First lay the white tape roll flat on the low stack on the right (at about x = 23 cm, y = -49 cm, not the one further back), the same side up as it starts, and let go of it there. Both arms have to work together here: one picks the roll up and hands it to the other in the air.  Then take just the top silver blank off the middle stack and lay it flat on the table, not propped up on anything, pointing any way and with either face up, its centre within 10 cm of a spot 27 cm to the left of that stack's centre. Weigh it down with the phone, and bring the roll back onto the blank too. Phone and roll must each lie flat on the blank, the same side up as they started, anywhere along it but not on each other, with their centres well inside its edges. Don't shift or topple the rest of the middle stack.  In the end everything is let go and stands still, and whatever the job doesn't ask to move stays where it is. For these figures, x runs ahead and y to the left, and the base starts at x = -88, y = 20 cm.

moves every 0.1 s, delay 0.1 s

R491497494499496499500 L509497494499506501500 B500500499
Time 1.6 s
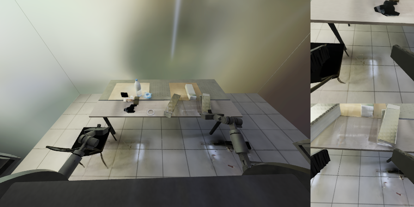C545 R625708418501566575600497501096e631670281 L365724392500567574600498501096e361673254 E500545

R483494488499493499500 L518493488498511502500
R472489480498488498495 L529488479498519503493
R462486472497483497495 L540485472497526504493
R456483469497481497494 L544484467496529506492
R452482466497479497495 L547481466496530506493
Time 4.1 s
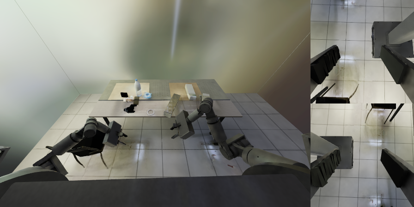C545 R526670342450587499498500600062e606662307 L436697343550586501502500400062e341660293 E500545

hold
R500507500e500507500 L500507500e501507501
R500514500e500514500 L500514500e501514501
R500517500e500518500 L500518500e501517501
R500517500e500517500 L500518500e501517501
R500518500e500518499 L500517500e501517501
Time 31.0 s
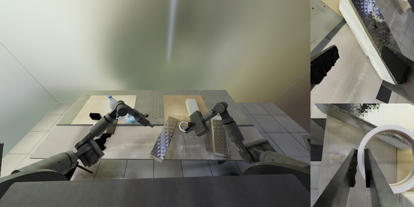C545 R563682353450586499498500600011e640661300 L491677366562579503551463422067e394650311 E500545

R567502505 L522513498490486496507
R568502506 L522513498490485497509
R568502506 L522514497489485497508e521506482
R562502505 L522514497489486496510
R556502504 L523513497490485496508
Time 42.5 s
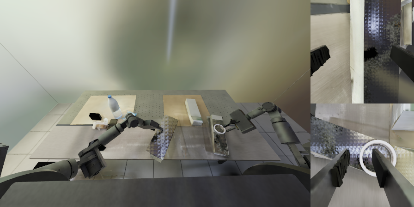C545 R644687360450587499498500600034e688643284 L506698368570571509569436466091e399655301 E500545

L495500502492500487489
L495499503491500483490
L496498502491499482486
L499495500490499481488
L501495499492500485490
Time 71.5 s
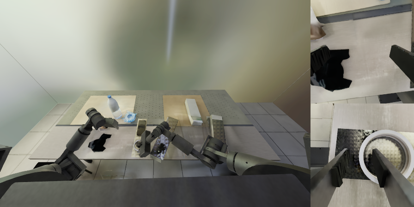C545 R464709329450587498497501600034e573652294 L407688367504597526599500485092e367661294 E500545

R509459504500500499505
R516461506501500500517
R522466507501501500516
R517477506500501501509
R511486505500500501506e510501510
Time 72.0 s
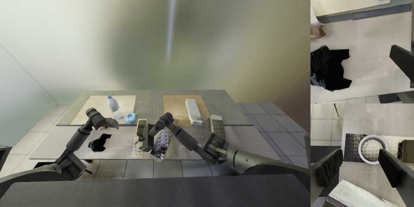C545 R471691331451587499498500600056e576651297 L407688367504597526599500485092e367661294 E500545

R506494502e506499508
R502499502
hold
hold
hold
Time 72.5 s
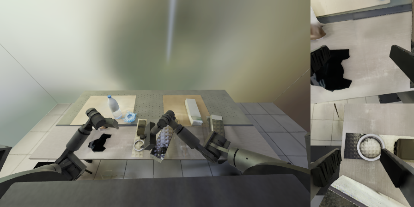C545 R473688332450587499498500600060e578652299 L407688367504597526599500485092e367661294 E500545

hold
hold
hold
hold
hold
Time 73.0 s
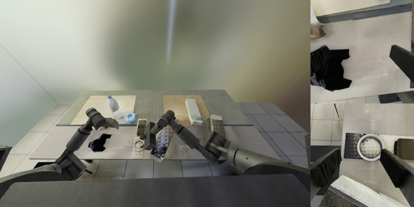C545 R473688332450587499498500600060e578652299 L407688367504597526599500485092e367661294 E500545

hold
hold
hold
hold
hold
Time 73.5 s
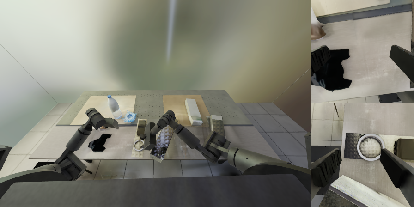C545 R473688332450587499498500600060e578652299 L407688367504597526599500485092e367661294 E500545

done
